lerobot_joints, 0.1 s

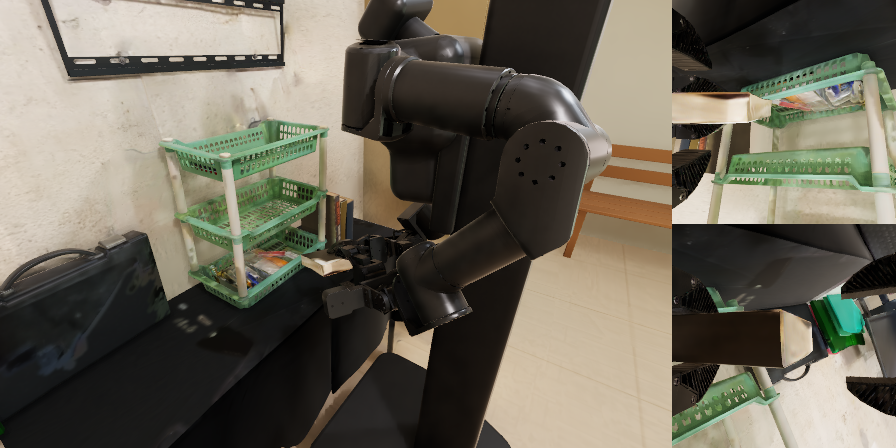R joints 14 -35 61 -99 65 1 -31, 179 80 157, 60 80 -5, 33 -19 93, 37. L joints 82 13 6 -126 82 14 -33, 90 162 204, 83 -44 -33, 29 -16 94, 71. Camera -294 745 680, 51 -73 -45, -82 -57 0
{"right_j1.pos": 14.3, "right_j2.pos": -34.9, "right_j3.pos": 61.1, "right_j4.pos": -99.0, "right_j5.pos": 65.4, "right_j6.pos": 1.1, "right_j7.pos": -30.8, "right_grip.pos": 35, "left_j1.pos": 81.8, "left_j2.pos": 13.0, "left_j3.pos": 6.1, "left_j4.pos": -125.9, "left_j5.pos": 81.6, "left_j6.pos": 14.4, "left_j7.pos": -33.5, "left_grip.pos": 67}

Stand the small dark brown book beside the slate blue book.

{"right_j1.pos": 17.4, "right_j2.pos": -39.1, "right_j3.pos": 59.2, "right_j4.pos": -100.4, "right_j5.pos": 58.7, "right_j6.pos": -1.7, "right_j7.pos": -34.7, "right_grip.pos": 0, "left_j1.pos": 87.1, "left_j2.pos": 16.7, "left_j3.pos": 11.9, "left_j4.pos": -124.1, "left_j5.pos": 86.0, "left_j6.pos": 14.8, "left_j7.pos": -39.5, "left_grip.pos": 92}
